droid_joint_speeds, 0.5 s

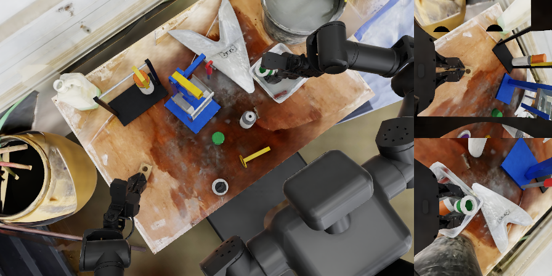R joints -34 -59 35 -124 -76 82 -18, 425 -241 46, 35 12 -93, 71 -69 18, 47. L joints -21 105 -56 -116 65 9 -20, 365 371 48, 40 -41 -82, -71 -70 0, 6. Camera 226 175 1210, 10 -7 -99, -57 -82 0

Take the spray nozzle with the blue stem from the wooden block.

[0.19, -0.38, 0.12, -0.17, 0.48, -0.63, 0.54, 0.99, 0.00, 0.00, 0.00, 0.00, 0.00, 0.00, 0.00, 1.00]
